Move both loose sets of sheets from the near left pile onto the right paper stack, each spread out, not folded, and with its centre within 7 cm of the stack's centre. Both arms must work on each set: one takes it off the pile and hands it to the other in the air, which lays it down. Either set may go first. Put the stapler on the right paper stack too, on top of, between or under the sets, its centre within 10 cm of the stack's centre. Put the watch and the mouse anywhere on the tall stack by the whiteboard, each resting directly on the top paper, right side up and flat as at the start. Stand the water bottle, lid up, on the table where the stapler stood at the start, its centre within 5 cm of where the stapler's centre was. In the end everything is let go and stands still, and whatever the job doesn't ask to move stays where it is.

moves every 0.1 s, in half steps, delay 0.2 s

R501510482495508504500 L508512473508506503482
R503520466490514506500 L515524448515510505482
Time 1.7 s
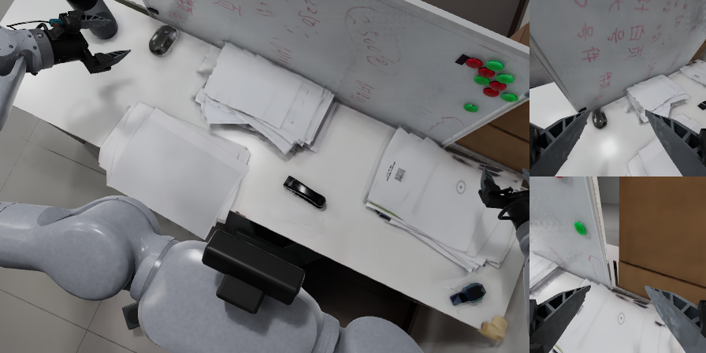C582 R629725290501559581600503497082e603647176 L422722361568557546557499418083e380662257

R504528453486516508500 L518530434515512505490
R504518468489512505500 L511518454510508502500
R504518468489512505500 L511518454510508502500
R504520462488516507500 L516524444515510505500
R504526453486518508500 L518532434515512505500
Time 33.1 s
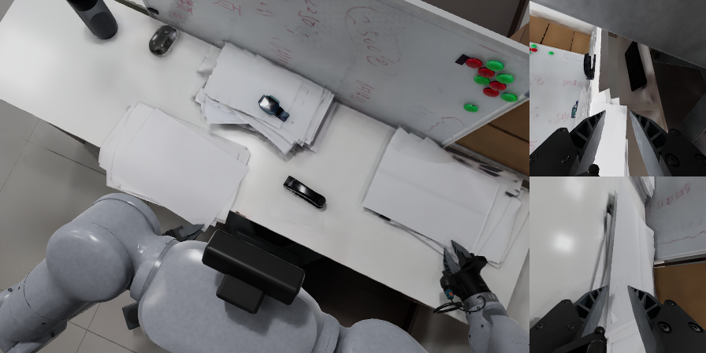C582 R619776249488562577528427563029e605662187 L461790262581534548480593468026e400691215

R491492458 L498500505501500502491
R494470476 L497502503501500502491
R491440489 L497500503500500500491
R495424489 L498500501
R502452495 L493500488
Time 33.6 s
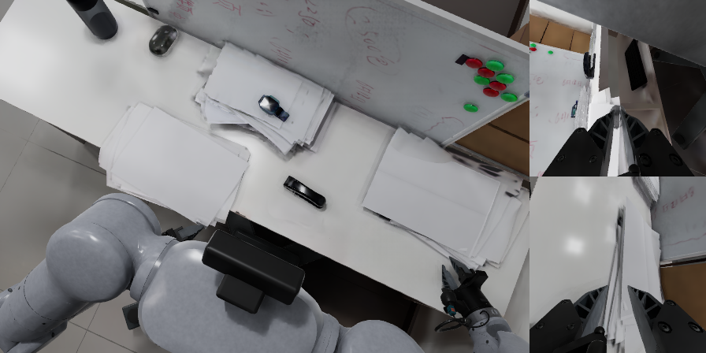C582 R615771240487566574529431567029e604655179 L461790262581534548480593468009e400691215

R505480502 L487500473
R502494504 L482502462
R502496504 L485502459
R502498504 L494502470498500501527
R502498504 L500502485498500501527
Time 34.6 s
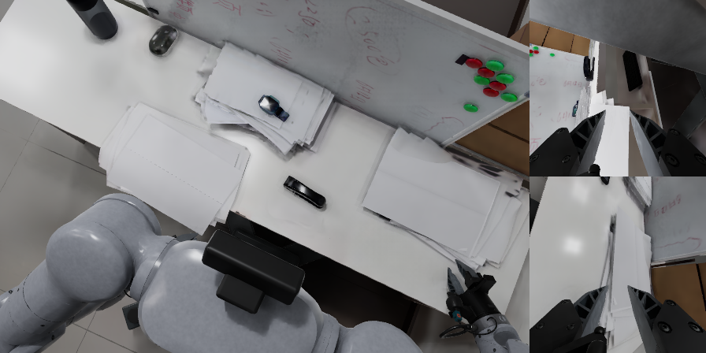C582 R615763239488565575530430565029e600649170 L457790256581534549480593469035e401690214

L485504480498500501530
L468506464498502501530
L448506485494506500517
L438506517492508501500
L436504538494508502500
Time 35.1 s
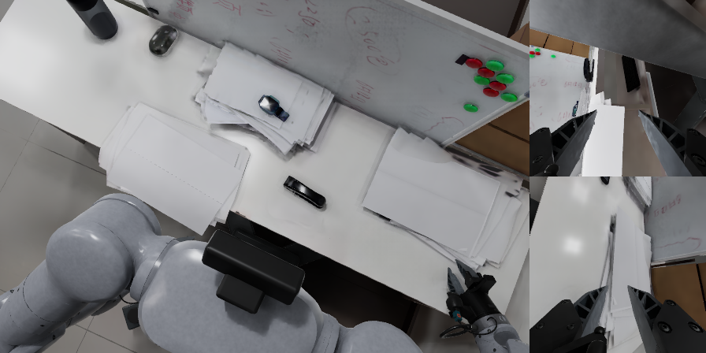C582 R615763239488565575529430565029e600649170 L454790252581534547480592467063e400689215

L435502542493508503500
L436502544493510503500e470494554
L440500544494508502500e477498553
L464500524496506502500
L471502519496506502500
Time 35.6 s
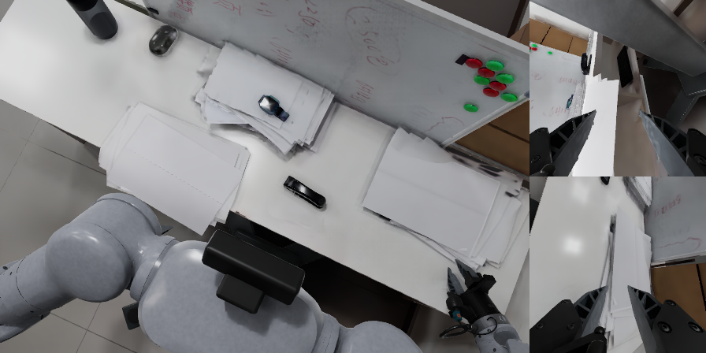C582 R615763239488565575529430565029e600649171 L439791259584538538477589462064e394688224

L471502519496506500500
L468500522498504501500
L476500516496504502500
L481500512
L483500511
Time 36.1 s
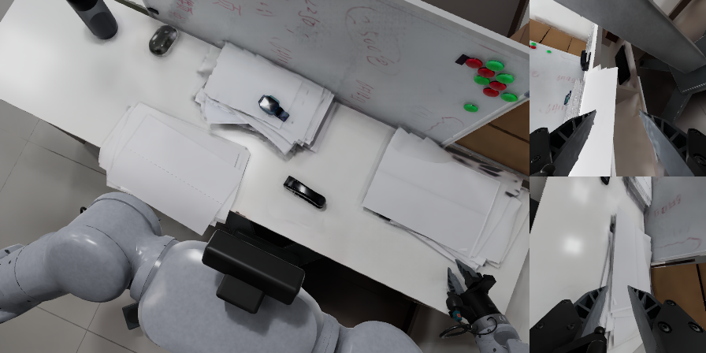C582 R615763239488565575529430565029e600649171 L432791264586540533475588459064e392689231

L486500508498502501500
L486500508
L487500510
L489500509497502499500
L490500508
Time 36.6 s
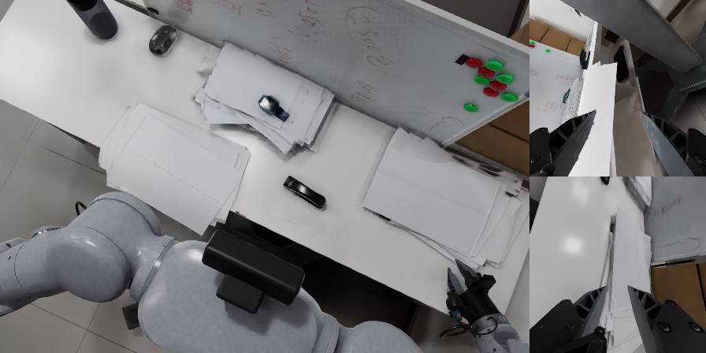C582 R615763239488565575529430565029e600649171 L428792266586541531474587458064e392689233

L492500506
L496498502
hold
hold
L497500503
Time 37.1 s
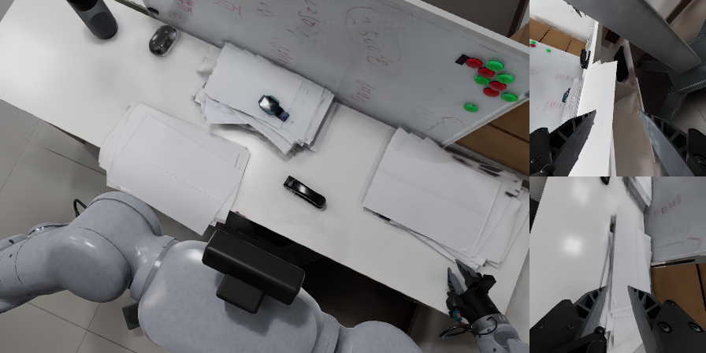C582 R615763239488565575529430565029e600649171 L427792267586541530474587458064e392690235

L497500503
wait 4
L510500518500498500515
L518500534500494500515
L525496544502494499509
L524496542502496499500
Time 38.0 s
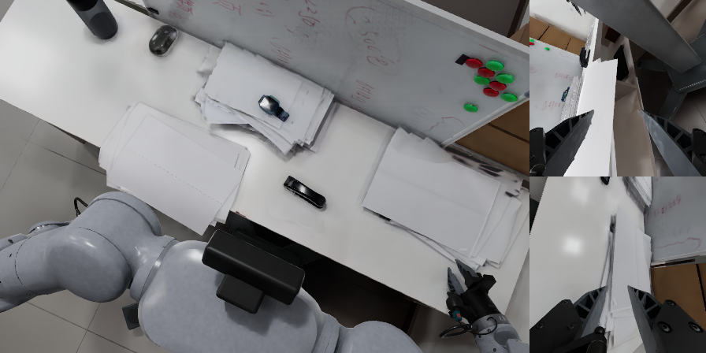C582 R615763239488565575529430565029e600649171 L428792269586541530474586457074e392690235

L524496542
L525498544
L515478526
L504460509
L496456495
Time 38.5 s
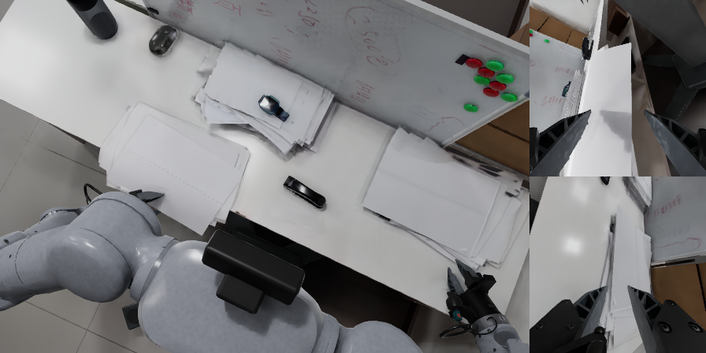C582 R615763239488565575529430565029e600649171 L434791279585541533476587457079e391689236

L498454494
L498462494501500502460
L497472493501500502460
L496482491500500500460
L496488491500500500460
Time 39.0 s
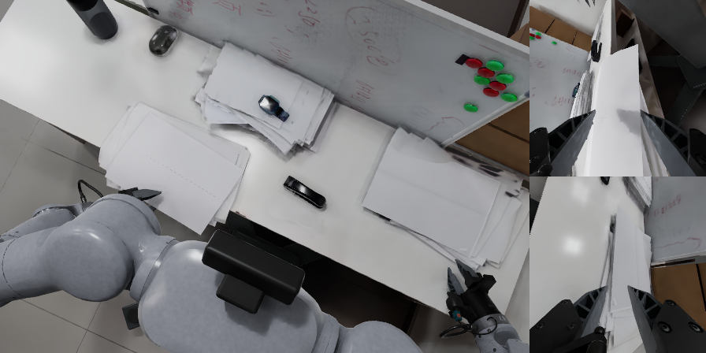C582 R615763239488565575529430565029e600649171 L434781279585541533476587457056e386680234

L497490493500500500465
L496490495500500500482
L496490495502500499491
L495490493502500499491
R477486512502500499523 L498496494501500502491
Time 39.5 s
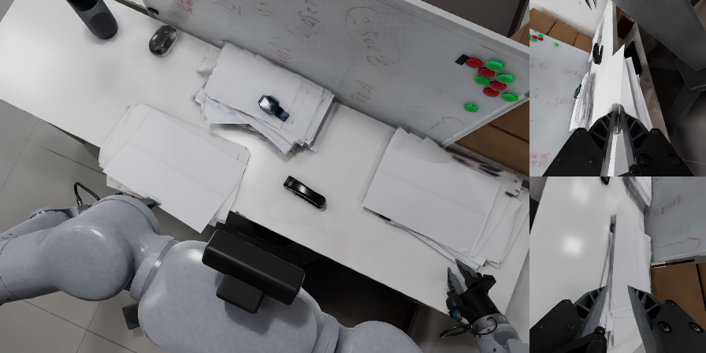C582 R615763239488565575529430565029e600649170 L433778277585541533476587456009e384676233

R453470522506502498523
R447464524509502496512
R449464523509502496500 L502474504
R448462526509502496500 L502452506
R449466523507502497500 L501448502e480444515
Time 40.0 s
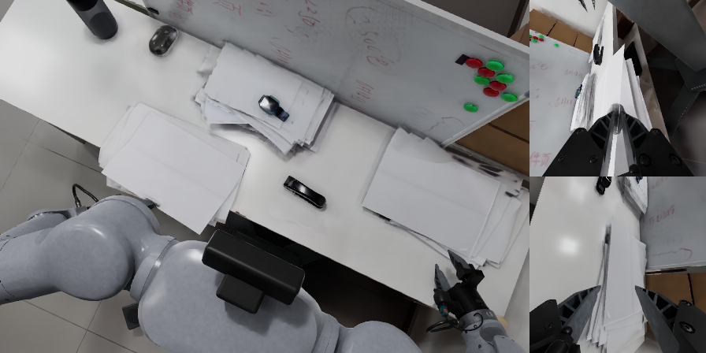C582 R606758243490562578528427562051e598646166 L432777276585541534475587456009e384674233

R450466521507502497500 L506448504e482444518
R445466523509502496500 L512446508
R448466522509502496500 L513450510
R447472518506500500500 L521450519
R448472520506502498500 L529448529
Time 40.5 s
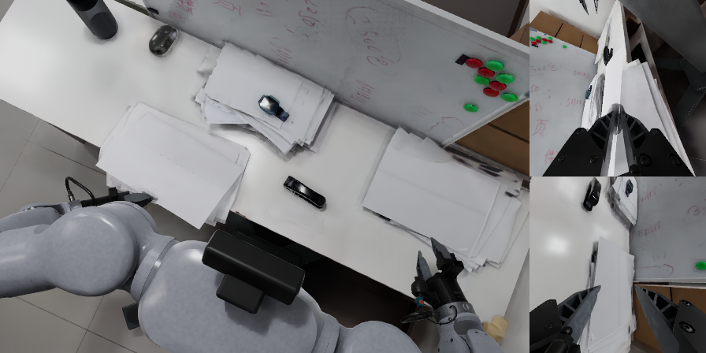C582 R593749250493556583526421556051e595643162 L434763279585541534476587457009e380661234

R444472521507502497500 L534442534e514488434
R463482511 L518462523e518506430
R463486509504500498500 L519462529
R454482515507502495500 L530456535
R438476522508500499500 L537446541
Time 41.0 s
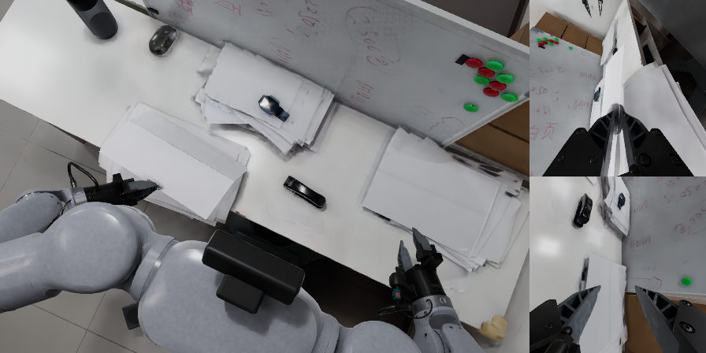C582 R582743255495551586524417551051e594642161 L440752285585542533475586456009e381656227

R458488513 L522466526
R458488513504500500500 L530470520e516518465
R449484517507502497500 L544466523502500499491e519524462
R431480522508500499500 L554452536505498496491
R429484521506500500500 L562466524505498496491
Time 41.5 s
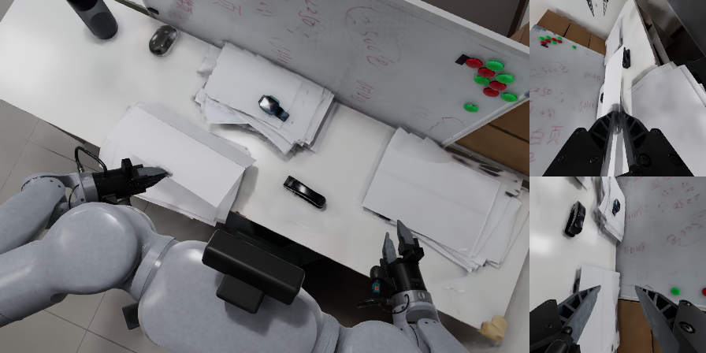C582 R572738260498546589521413545051e596644164 L448744292585542532474586456009e383657220

R427484522508498499500 L570480512506500498491e520538474
R430488518506498500500 L569486504e525548466
R428490519506498500500 L570482508506498493491
R424488521506498500500 L574486506507498495491
R423490519506498500500 L572490500
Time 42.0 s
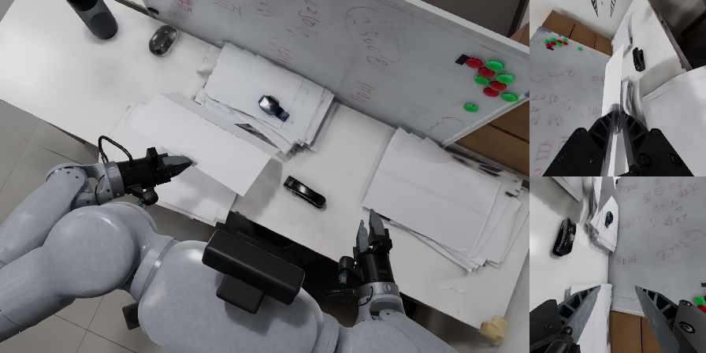C582 R557734266501539592518409538051e602653175 L464738296585539535476588459009e387664215

R423488519506498500500 L572488500503500497491e524546484
R420488520506498500500 L574488502505498496491e529552481
R424486521507498501500 L571486505506496493491
R452494509e490546522 L571488499504500494491
R480502500e495516498 L575490497503500497491
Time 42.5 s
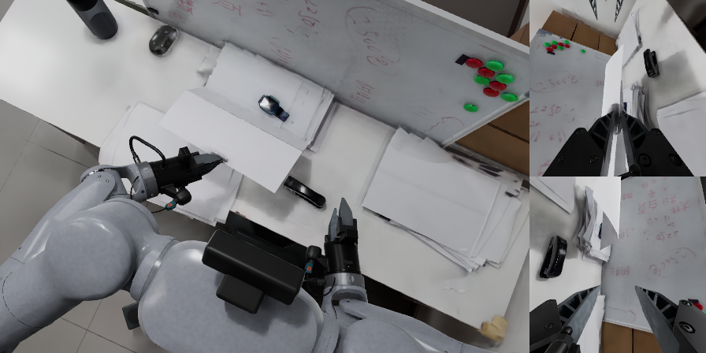C582 R541730272503532595515406532051e605668193 L481736297585536538478590462009e391674213

R500506496 L571488499503498497491
R501504497 L571486494505498496491
L574490491505500496491
L570490490502500495491
L568490487504498494491
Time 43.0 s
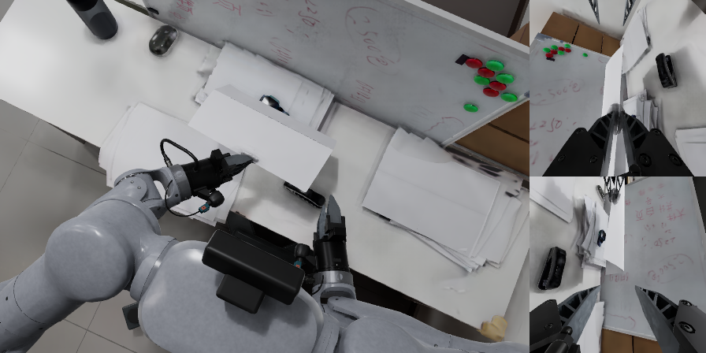C582 R536729272501531595516406531051e604674195 L496734297585534540480591465009e395683214

L566492481505498496491
L561492479
L536494487
L530494488500500496491
L530498488
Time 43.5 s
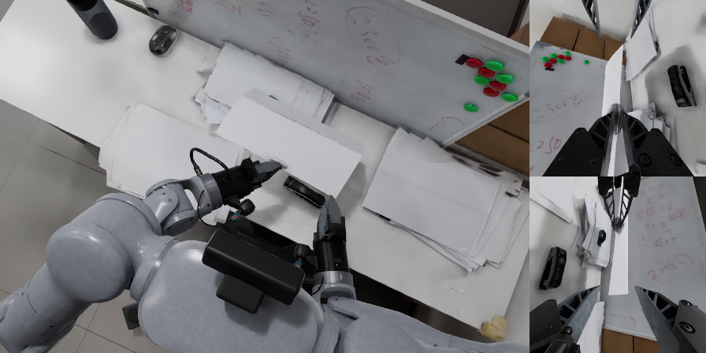C582 R536730272501532595516406531051e604674195 L513733293586531541482593468009e403692214

Re499500487 L530498488501500497491e510512502
Re498500486 L524498490e506508504
L520498490
L516500491502498499491
L514500492
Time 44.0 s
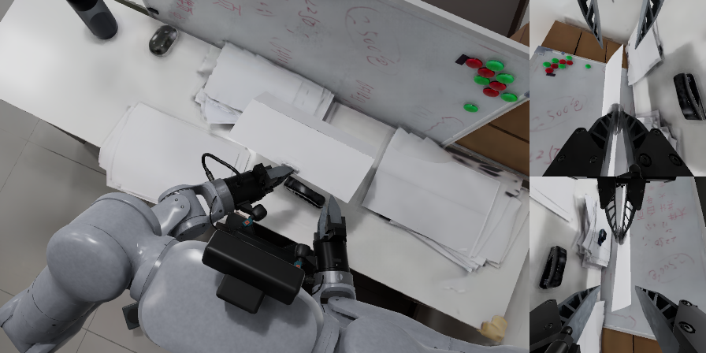C582 R536730272502532595516406531051e604674194 L519733291586529541484594469009e405695214

L514498492
L513498495
L513500495
L509500496
L506500498
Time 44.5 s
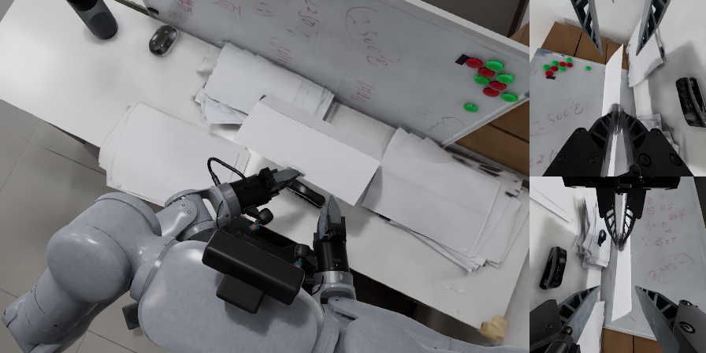C582 R536730272501532595516406531051e604674194 L522732289586528542484594470009e407696213

hold
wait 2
R502504514
R502510530
R499504524
R498502522
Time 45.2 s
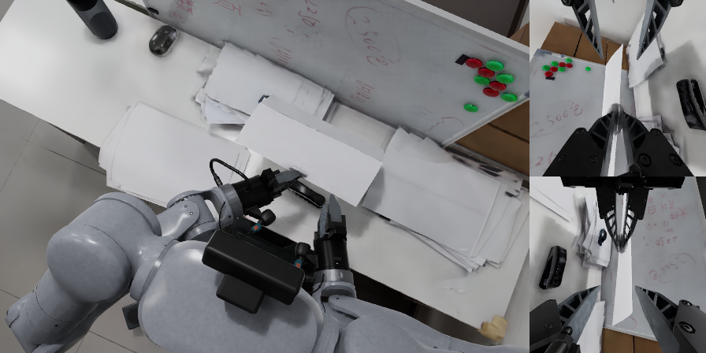C582 R537730273502532595516406532051e604674194 L523732289586528542484594470009e408696213

R499506524
R500506526
R498502516
R498502512
R499504513
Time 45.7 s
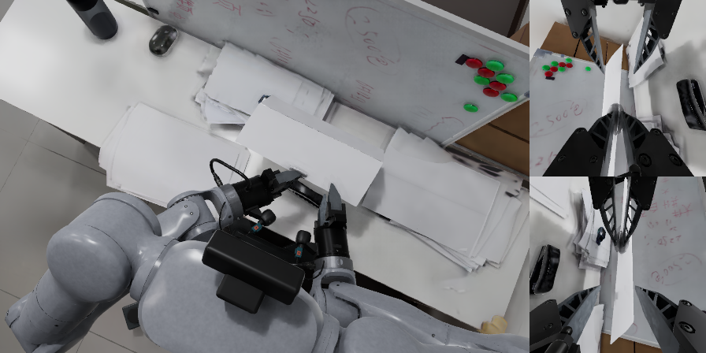C582 R537732279502532595516406531051e603676198 L523732289586528542484594469009e408696213

R500504515
R499502513
R499502513e497508499
R499502513e497508497
R499502507500500500460
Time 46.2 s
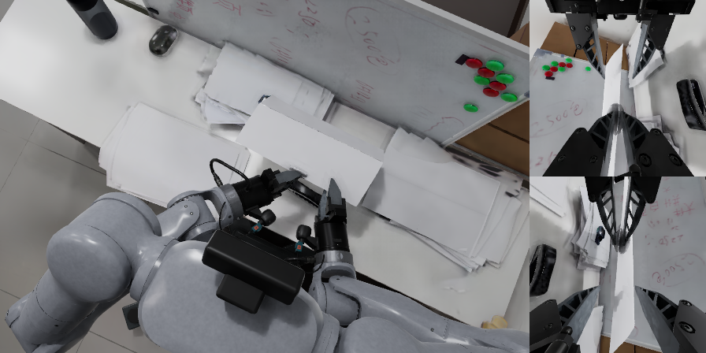C582 R537733282502532595516406531051e603677199 L523732289586528542484594469009e408696213

R498502501500500500460
R497500499500500500463
R498498501502500499482
R498500501500498500492
R498500501500498500492
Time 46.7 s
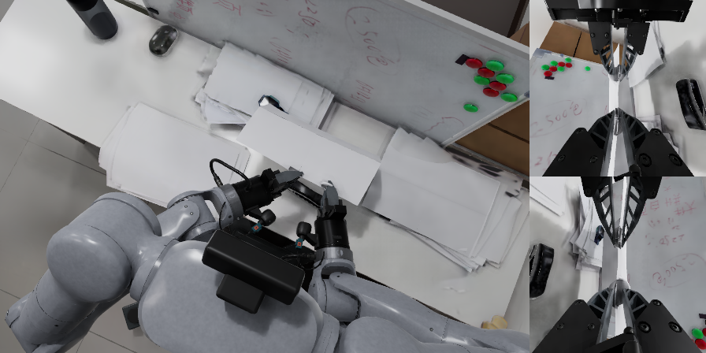C582 R537733283502532595516406531009e603678199 L523733289586529542484594469009e408696213

R498498501500500500492
hold
hold
hold
hold
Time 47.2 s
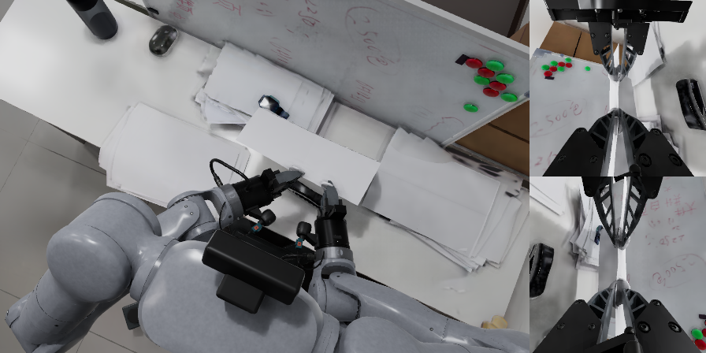C582 R537733283502532595515406531008e603678199 L523733289586529543484594469009e408696213

L500498500502500499540
L500500500502500499540
L498502501500500500540
L497504499498500501540
L498504501498500501531
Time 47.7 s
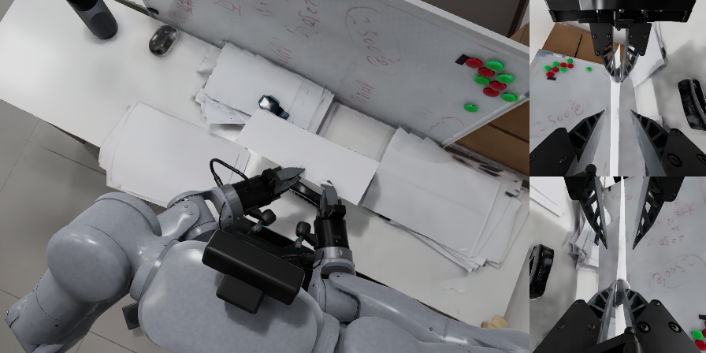C582 R537733283501532595515406531008e603678199 L523732289586527543485594470044e408696213

L498502501500500500516
hold
hold
hold
hold
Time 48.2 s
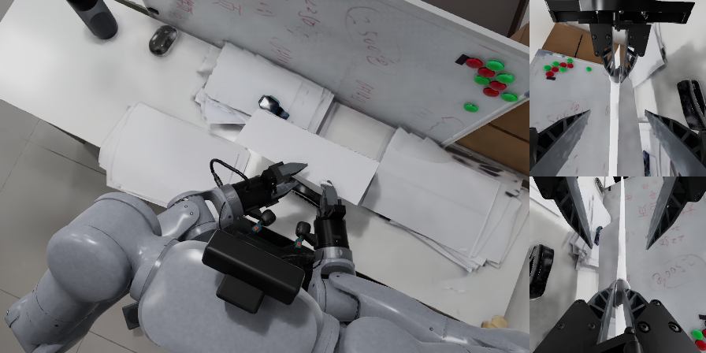C582 R537733283501532595515406531008e603677198 L523732289586528542485594470081e407696213

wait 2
R528496488 L476494490
R556492479 L455486480
R564492476 L452488479
R566492481503502497492 L446498494496494495500
R568492482 L435506510492488490500
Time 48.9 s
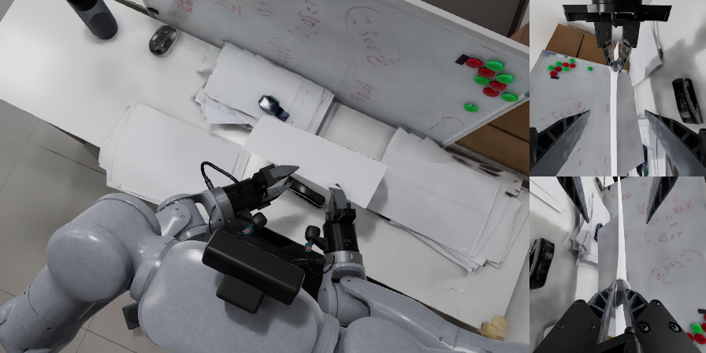C582 R541733282500532595516406531008e604672195 L519731287586527543485594470081e404692212

R571496483503500497492 L434514512492488492500
R575496488507500495492 L436518518492488490500
R579500493508500492492 L435520527489486489500
R581500497508500492492 L433522532489486489500
R556496498507500495492 L455516521494490492500e488490507
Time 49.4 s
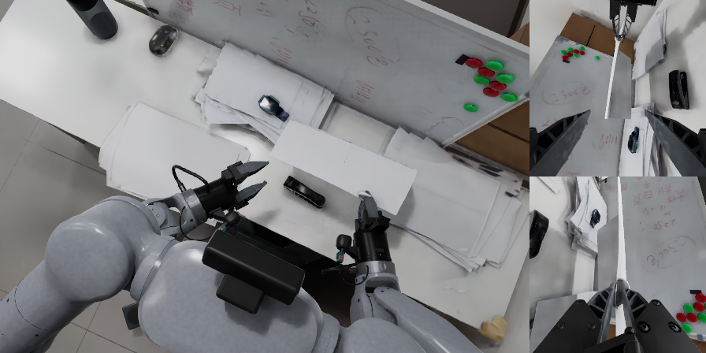C582 R559731278500528596515405527008e605659182 L502732290584522549498593463081e398681209

R556498498507500495492 L455516521495490493500
R565500499509498496492 L445518525491486489500
R578502500510498494492 L437520531490484487500
R555500501506500493492 L456516520492490492500
R552504500504500494492 L456514525492490492500
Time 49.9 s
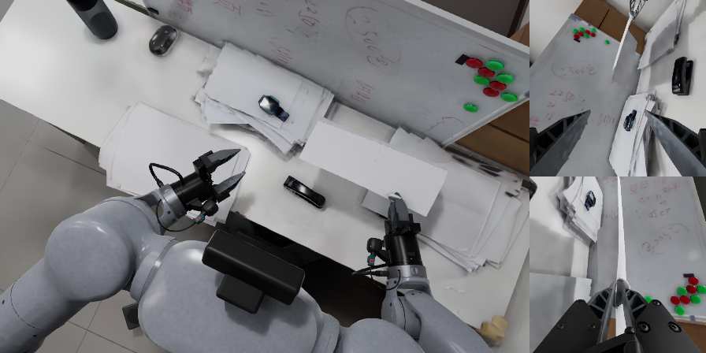C582 R575731277499521598511403521008e603654177 L488736296580517557512589456081e396679209

R560506499507498497492 L446514531491486489500
R575508499507498495492 L437518537491484489500
R548506502 L459512526494490492500
R544506501506498498492 L460510528494490492500
R552508500506498500492 L448510537493486488500
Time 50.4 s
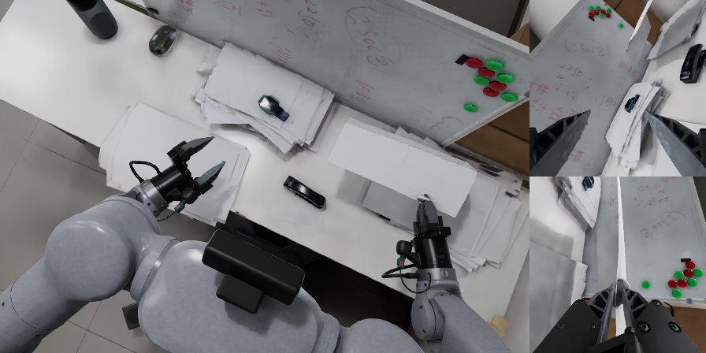C582 R589733277499517599508402517008e603653177 L476739303575514564525584452081e396679210

R567514500505500496492 L439514541492484486500
R542508502 L461510527494490492500
R542510502504498498492 L462510529495490493500
R552512500 L451510538493486488500
R566518498503498497492 L442514544490486487500
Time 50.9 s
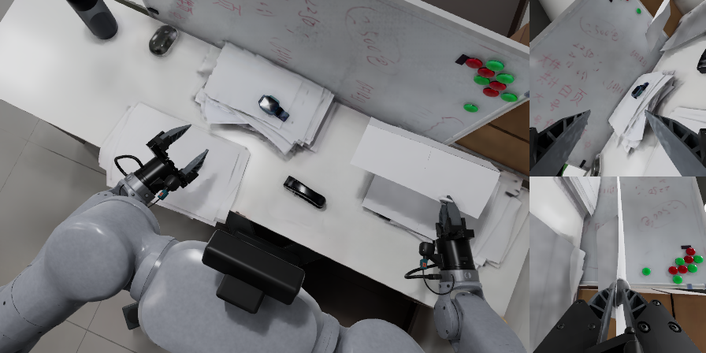C582 R603735276499513599506401513008e604656180 L463742311569511572540577450081e395680212

R541512500 L465510530492492492500
R539516499504500498492 L464508532494490492500
R546520496 L452508540493486488500
R555528492501498497492 L446512546491486489500
R534520494 L466508532494492492500
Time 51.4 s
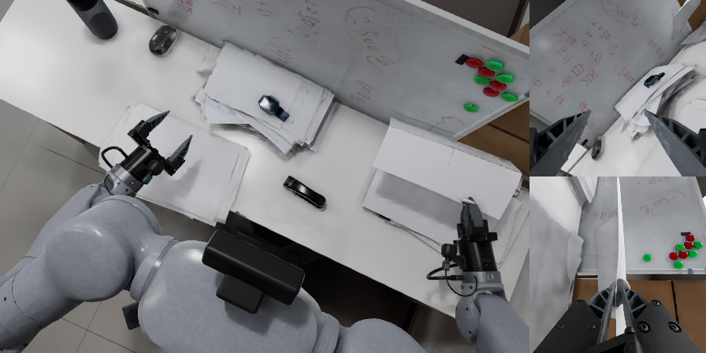C582 R617738276499509600504401509008e605660184 L451744320561510579554568450081e394682216

R517526489 L466506532494492492500
R509534481 L454508541491486489500
R511542474 L448508548490486487500
R504530483 L467508531494492492500
R497530482497498503492 L466506532495492493500
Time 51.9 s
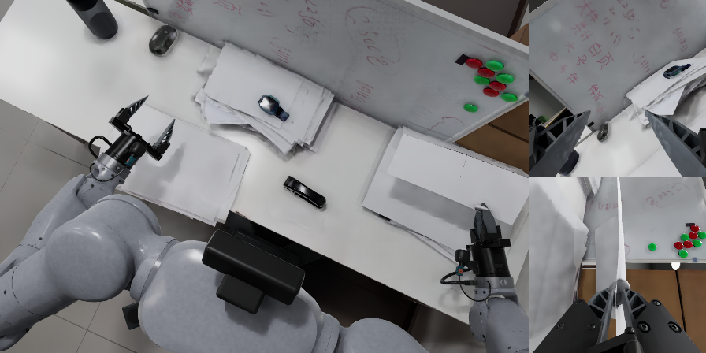C582 R626744273498508600503400508008e605665189 L439746330552510585566558452081e392684221

R493534477495498504492 L454508541491486489500
R492542471493500503492e492522497 L448510548492486486500
R492528482e492516492 L466508532494492492500
R490528480493500505492 L467508531494492492500
R486534478490498506492 L456510540490488487500
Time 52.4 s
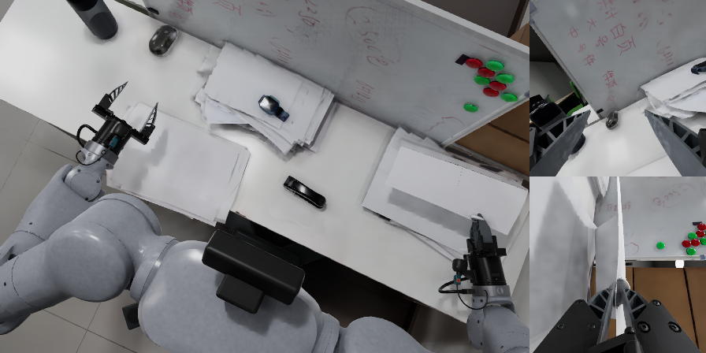C582 R626751268498511599504401511008e604670191 L428748340544511589576548457081e391685227

R485536474489498505492 L448512548490486487500
R486526482493500503492 L469510530492490492500
R488528486489500505492 L469510530492490492500
R488534486486500508492 L457512537490488487500
R490536480484500509492 L448512546490486487500
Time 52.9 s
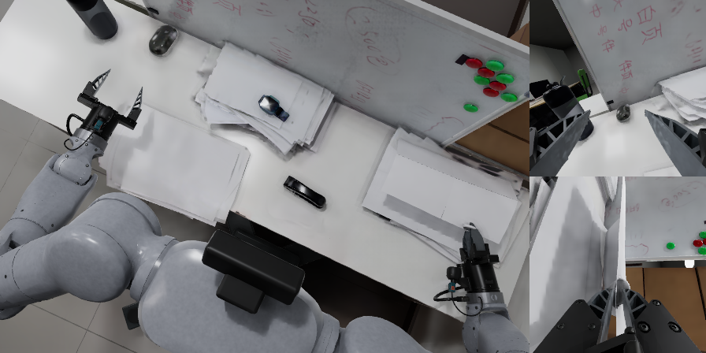C582 R624758263497518598507402519008e604671190 L417750349535513593585537463081e390687233

R492524486489498505492 L467508531494492492500
R493522488489500505492 L468506533494492492500
R493528488485500506492 L454510541491486489500
R494528490484500509492 L448510548490484487500
R497516493490500506492 L466506534494492492500
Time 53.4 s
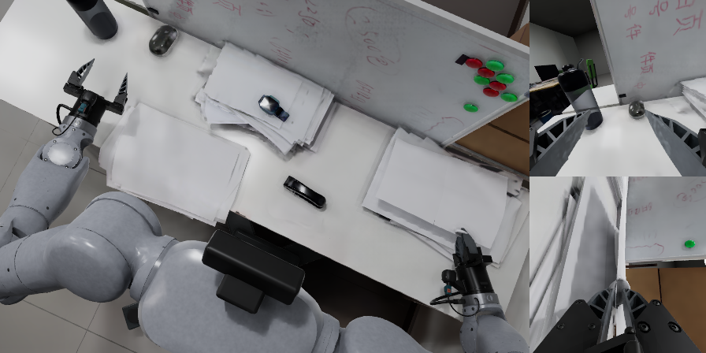C582 R622765260496529596512405529008e604671190 L407752357528516595591526469081e390688238

R498516494489500505492 L467504535494492492500
R497524493485500506492 L456510544490486487500
R495522493486500508492 L453508548492486486500
R496516495490500506492 L469504535496490491500
R497508497 L485508532494492492500
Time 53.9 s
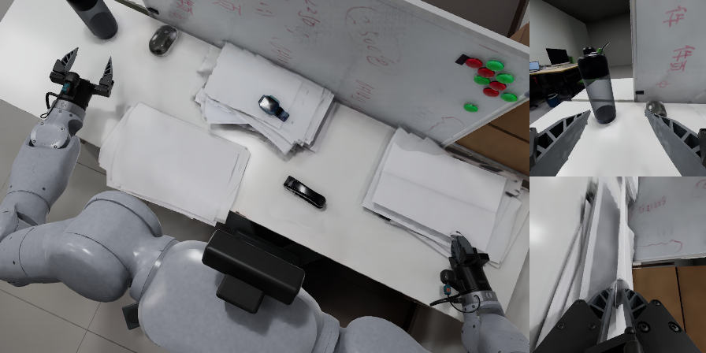C582 R622772258494541591518411542008e604670190 L394755369518522596597513479081e392692246

R497504497 L495514535494492490500
R497504497 L500510532495494493500
R496504495 L502510525495494493500
R496504495 L501510519496496495500
R497504497 L502508516498496494500
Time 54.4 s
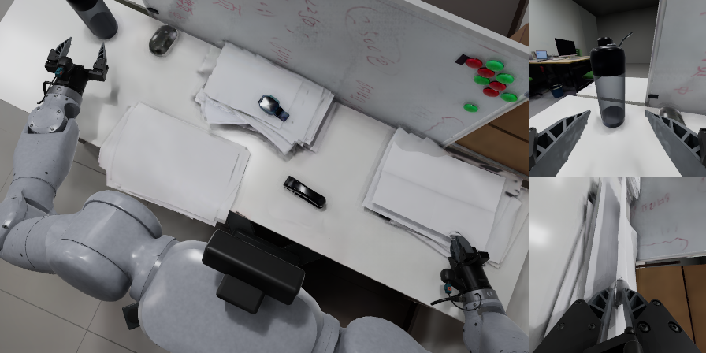C582 R622773258494544590519412544008e604670190 L389757377512525596599505487081e394695252

R497504497 L503510512
R497502497 L505510511497498497500
R497502497 L504510509
L504508509497498497500
L504508509
